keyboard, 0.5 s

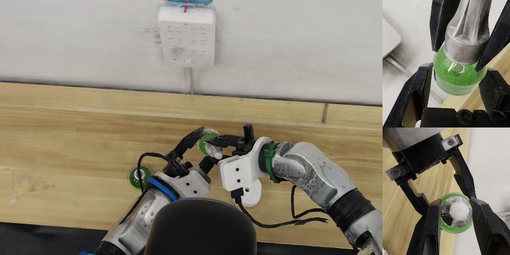R 39 1005 254, -80 53 27, -14 -61 78, 26. L 31 1034 275, 60 11 79, 61 59 -54, 43. Camera 1175, 0 96 28, 100 0 0

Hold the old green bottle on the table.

R> a1 f4 w2 k1 e2 j2 x10 L> x12
